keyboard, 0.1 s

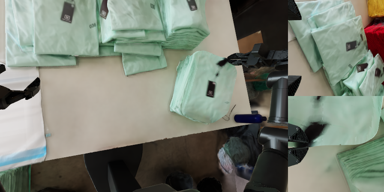R 730 541 338, -16 92 36, 23 -32 92, 9. L -253 608 167, 28 56 78, 95 -2 -33, 105. Camera 758, 34 93 16, 94 -34 0

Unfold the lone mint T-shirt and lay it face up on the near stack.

R> a2 w1 q1 x9
